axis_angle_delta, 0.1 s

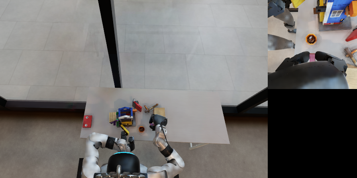R 288 -153 109, -7 43 -90, 100 3 -7, 11, tips -19 80 126, -19 96 121, -51 43 53. L 234 23 112, 97 24 -4, -4 0 -100, 23, tips 19 66 126, 15 91 124, 47 33 51. Camera 31 -30 1110, 45 -1 -89, 0 -100 2

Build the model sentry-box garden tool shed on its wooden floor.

right position: 0.0 0.0 0.0; gripper: 0.0; thumb: 0.0 0.0 0.0; index: 0.0 0.0 0.0
left position: 0.3 -0.3 0.0; rotation: 0.00 -0.91 -0.42 2.7; gripper: 0.0; thumb: 0.0 0.0 0.0; index: 0.0 0.0 0.0
